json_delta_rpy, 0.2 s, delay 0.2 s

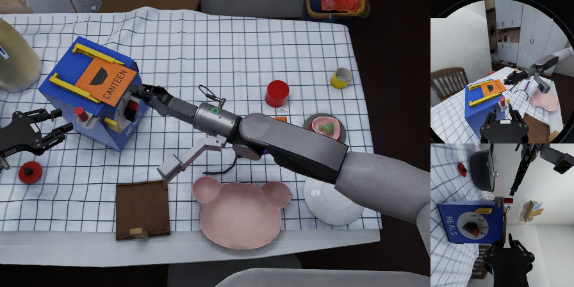R 484 229 226, 43 90 -1, 0 1 100, 12. L 406 364 252, 57 -73 -38, -78 -62 1, 34. Camera 116 73 856, 37 -1 -93, -1 -100 0

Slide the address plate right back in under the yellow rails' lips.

{"right": {"position": {"x": 0.5, "y": 3.4, "z": 3.5}, "rotation": {"roll": -0.1, "pitch": -0.1, "yaw": -0.5}}, "left": {"grip": 0.51}}
